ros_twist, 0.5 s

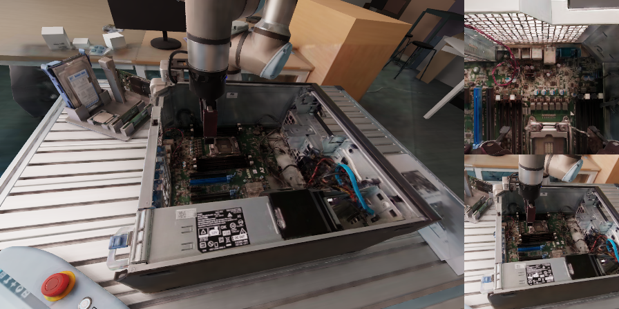R 337 -112 88, 2 0 -100, -100 1 -2, 87. Camera 693 -158 410, -63 23 -75, 20 97 13

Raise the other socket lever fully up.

twist: {linear: {x: -0.001, y: 0.041, z: 0.005}, angular: {x: 0.00, y: 0.00, z: 0.00}}
gripper: {position: 0.087}
